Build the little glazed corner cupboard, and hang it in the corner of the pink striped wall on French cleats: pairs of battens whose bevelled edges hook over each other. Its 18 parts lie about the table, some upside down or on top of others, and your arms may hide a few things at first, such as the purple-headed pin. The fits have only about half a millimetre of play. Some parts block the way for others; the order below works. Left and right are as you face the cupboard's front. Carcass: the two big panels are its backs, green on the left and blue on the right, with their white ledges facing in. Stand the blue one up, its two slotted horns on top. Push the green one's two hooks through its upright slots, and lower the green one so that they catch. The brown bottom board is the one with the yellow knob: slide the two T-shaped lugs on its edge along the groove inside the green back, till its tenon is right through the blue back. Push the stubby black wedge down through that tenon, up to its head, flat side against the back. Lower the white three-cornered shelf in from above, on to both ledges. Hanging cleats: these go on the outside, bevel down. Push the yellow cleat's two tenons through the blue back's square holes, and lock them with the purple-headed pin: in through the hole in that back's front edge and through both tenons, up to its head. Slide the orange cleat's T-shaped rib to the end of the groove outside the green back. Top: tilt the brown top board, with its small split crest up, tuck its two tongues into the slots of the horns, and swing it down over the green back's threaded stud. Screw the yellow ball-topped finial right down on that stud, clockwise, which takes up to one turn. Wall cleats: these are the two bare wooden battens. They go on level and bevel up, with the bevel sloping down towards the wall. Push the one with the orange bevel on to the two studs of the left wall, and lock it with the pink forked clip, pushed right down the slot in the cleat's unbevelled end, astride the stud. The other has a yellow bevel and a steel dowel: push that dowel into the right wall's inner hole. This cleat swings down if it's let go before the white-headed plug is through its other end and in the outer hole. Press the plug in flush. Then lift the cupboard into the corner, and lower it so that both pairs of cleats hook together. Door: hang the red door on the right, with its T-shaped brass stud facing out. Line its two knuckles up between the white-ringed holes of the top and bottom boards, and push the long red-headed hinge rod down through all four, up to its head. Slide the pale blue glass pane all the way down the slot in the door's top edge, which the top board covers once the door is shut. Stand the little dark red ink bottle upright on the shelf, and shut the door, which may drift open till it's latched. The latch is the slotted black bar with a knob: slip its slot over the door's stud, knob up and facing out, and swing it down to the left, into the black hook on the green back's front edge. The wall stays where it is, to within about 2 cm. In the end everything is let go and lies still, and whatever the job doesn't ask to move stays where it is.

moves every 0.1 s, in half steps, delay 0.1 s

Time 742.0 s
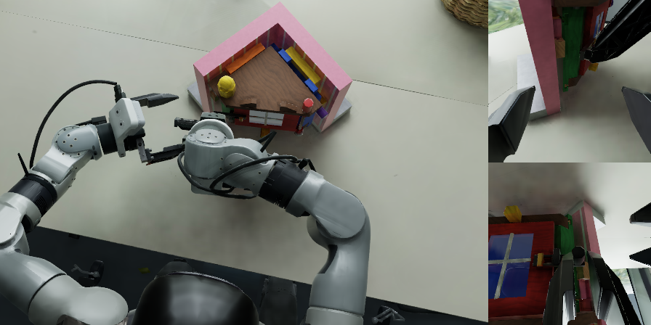C575 R488703321502585553401495511011e529663274 L476703322593519531532500405082e418675269

R508502499e504490501
R506502500e502490499
R507502502
R506502500
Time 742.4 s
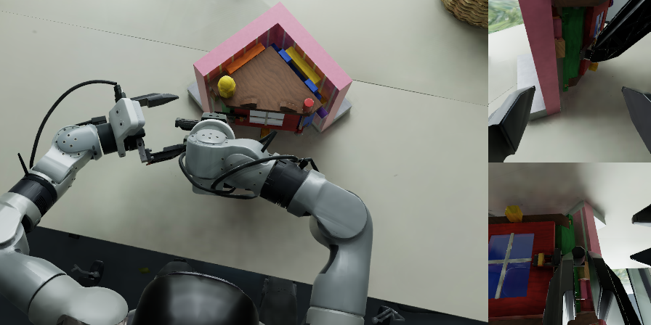C575 R489703321502585553401495511011e529662274 L476703322593519531532500405082e418675269

R504502501
R504502501
R504502501
R504500501
R504500501
R504500501
R504500501
R504500501
R504500501
R506500500
R507500502
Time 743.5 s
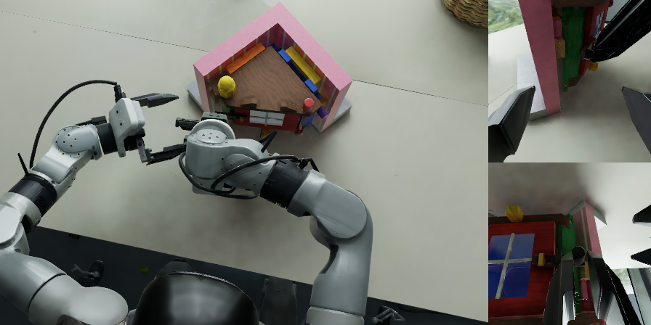C575 R489703321502585553401496511011e529662274 L476703322593519531532500405082e418675269

R504500501
hold
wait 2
R502500499500500500514
R502500499500500500506
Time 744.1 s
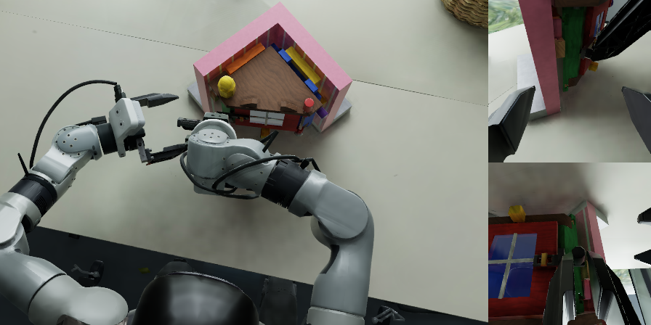C575 R490704321503585553401496512012e530662274 L476703322593519531532500405082e418675269

hold
R487494500
R489494500
R490494501
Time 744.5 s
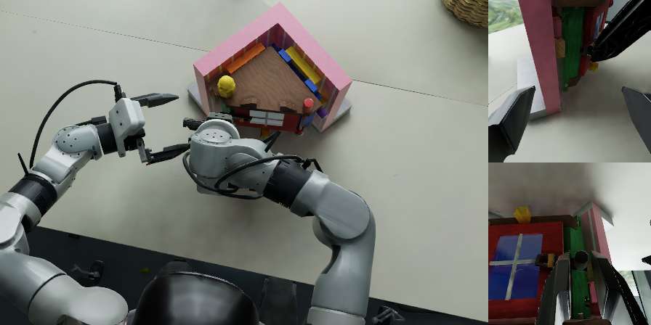C575 R491704321505585552401497513017e530663274 L476703322593519531532500405082e418675269

R492494501
R494496500
hold
R497480491
R497464480
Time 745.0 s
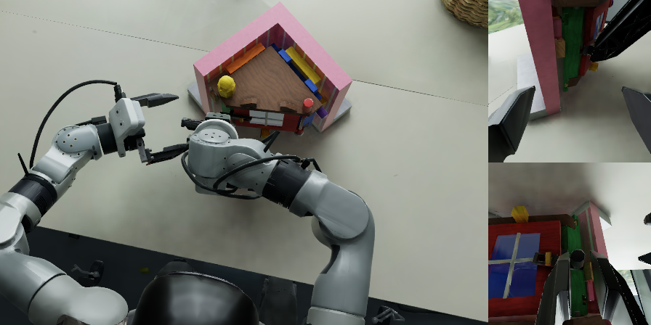C575 R490703321504585553401497513017e530662274 L476703322593519531532500405082e418675269

R498452469
R497452467
R497452467e511454494
R497454467e508448493
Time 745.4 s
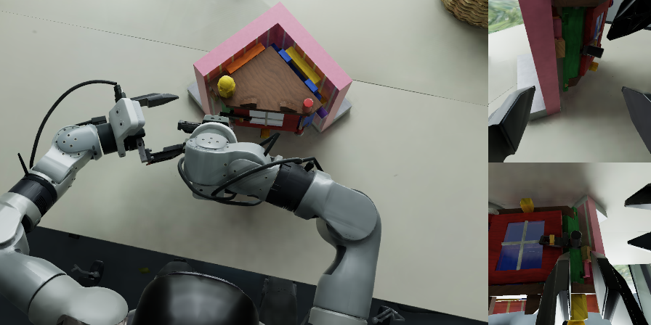C575 R490694317504584554401496512017e532658274 L476703322593519531532500405082e418675269

R502478476
R500502483494502500500
R502506495
R504504499
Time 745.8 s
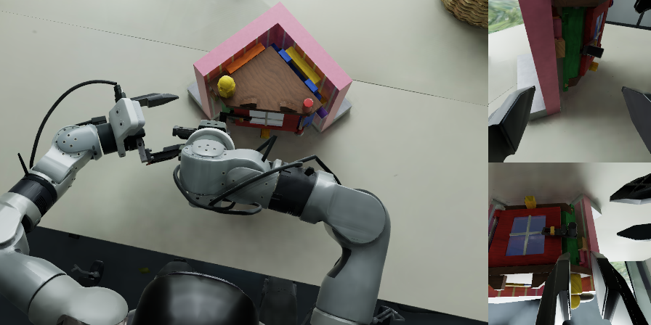C575 R489690313503584554401496512017e532653273 L476703322593519531532500405082e418675269

R502504499
R502504499
hold
hold
hold
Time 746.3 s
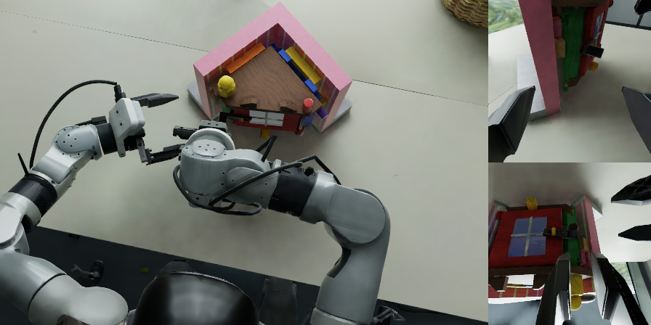C575 R489691313504585553401496512017e533652273 L476703322593519531532500405082e418675269

hold
R504498501502498499500e506494498
R516490497505496496500e516478492
R533482491510492492500e533454480
R550482480509490490500e545436465
R566492466505492490500e555430451
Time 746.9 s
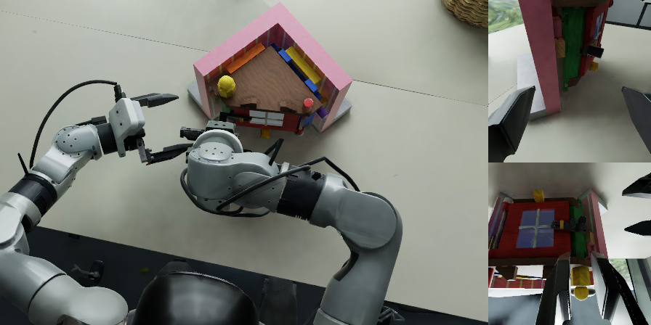C575 R494688313505582557401499510017e536647270 L476703322593519531532500405082e418675269

R576504450496496495500e556432438
R575514437490502501500e554442432
R568522434486506507500e548456432
R552528437484506510500e537472442
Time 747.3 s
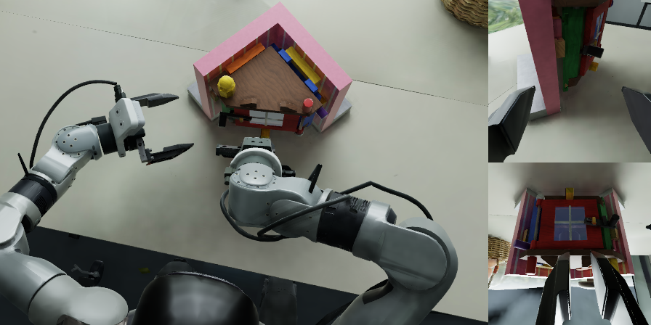C575 R508685304505581558400500510017e546635259 L476703322593519531532500405082e418675269

R533526454487506507500e523486462
R517520475491504503500e511496483
R507512491494502502500
R504504499
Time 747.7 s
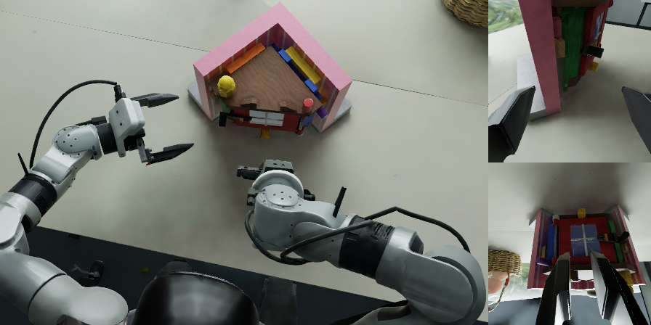C575 R512688299504584554401497512017e550632253 L476703322593519531532500405082e418675269

R504504499
R502504499
R503504501
hold
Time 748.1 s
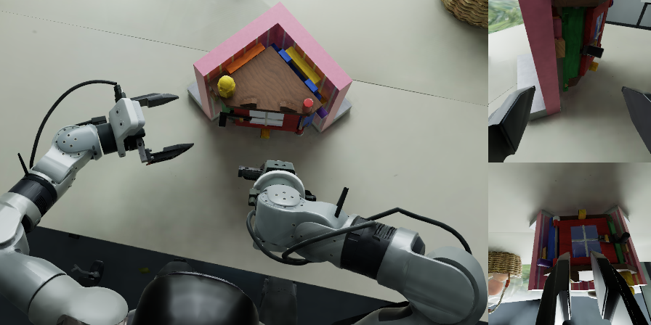C575 R512688298504584553401497512017e550632253 L476703322593519531532500405082e418675269

hold
hold
hold
hold
R499502498500500500540
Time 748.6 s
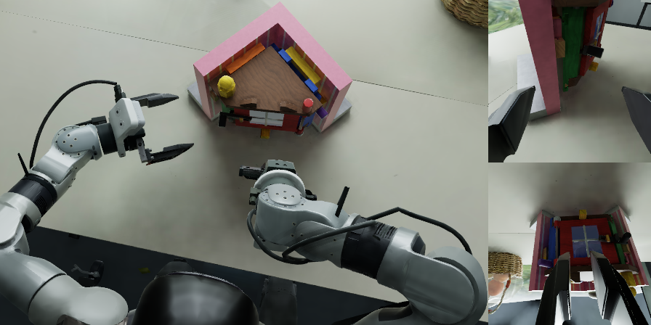C575 R512688299504585553401497512017e550632253 L476703322593519531532500405082e418675269

R499500498500500500540
R500500500500500500540
R500500500500500500534
R500500500500500500522
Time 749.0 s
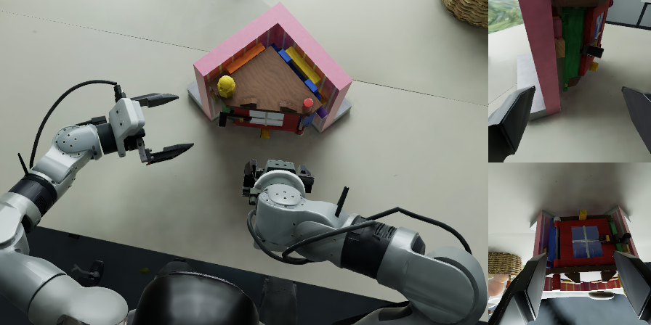C575 R512688298504585553401497513068e550632253 L476703322593519531532500405082e418675269

R500500500500500500509
hold
hold
hold
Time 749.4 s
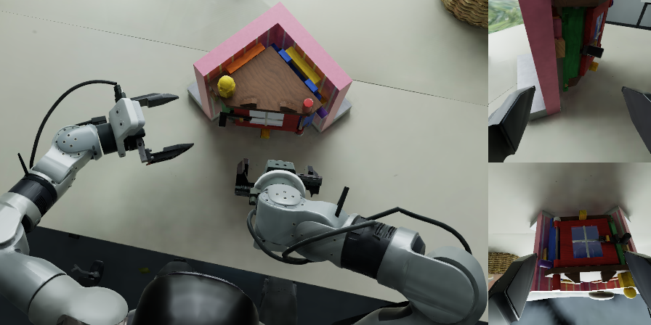C575 R512688298504585553401497513082e550632253 L476703322593519531532500405082e418675269

hold
hold
hold
hold
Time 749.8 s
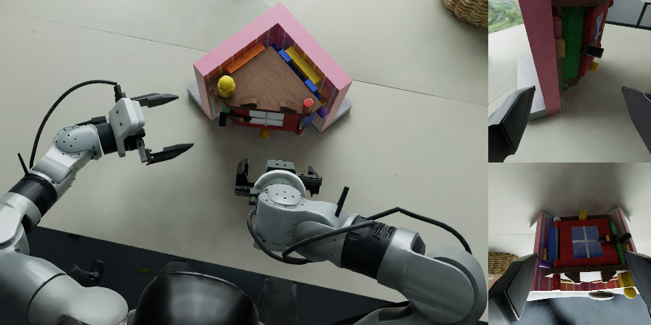C575 R512688298504585553401497513082e550632253 L476703322593519531532500405082e418675269

hold
hold
hold
hold
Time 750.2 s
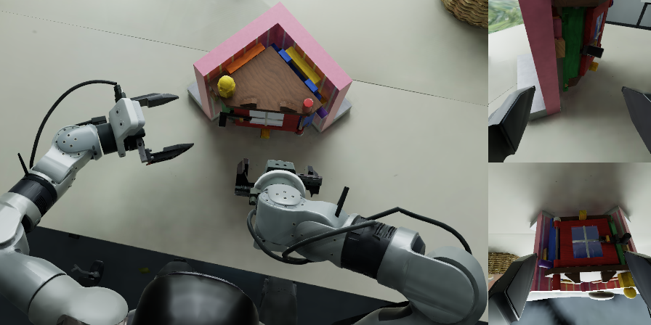C575 R512688298504585553401497513082e550632253 L476703322593519531532500405082e418675269

hold
hold
hold
hold
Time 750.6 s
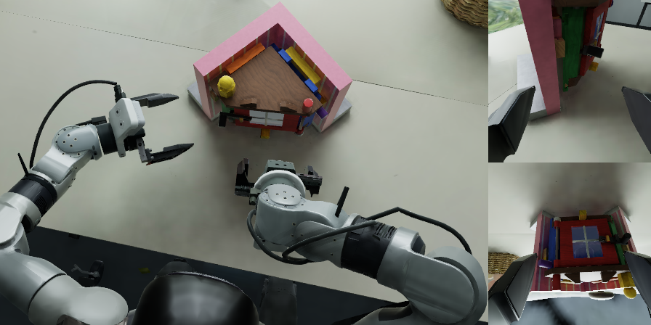C575 R512688298504585553401497513082e550632253 L476703322593519531532500405082e418675269

done
